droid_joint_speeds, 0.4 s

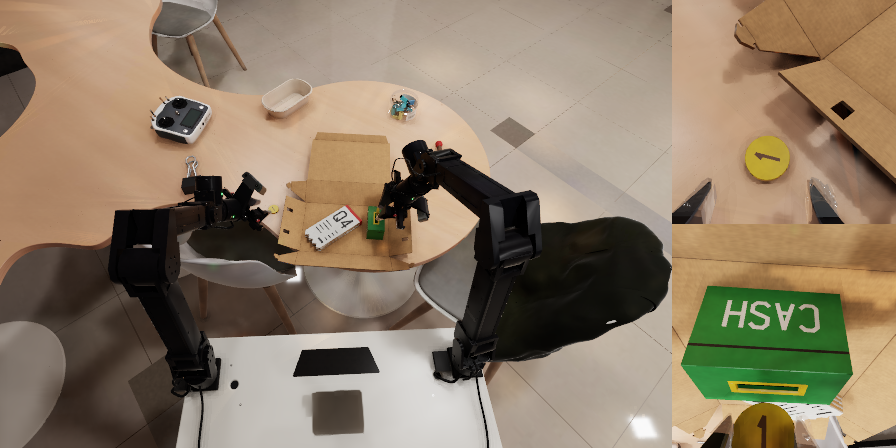R joints 12 108 81 -50 -28 113, 377 -137 87, 5 51 -86, -99 11 0, 29. L joints -3 106 57 0 35 36, 434 192 42, 49 -58 -65, -77 -64 -1, 45. Camera -145 12 875, 53 -3 -85, -5 -100 1

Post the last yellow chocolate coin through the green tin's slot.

[0.00, 0.01, -0.01, 0.02, 0.00, 0.00, 0.74, -0.11, 0.21, 0.07, 0.20, -0.05, -0.11, 0.50]
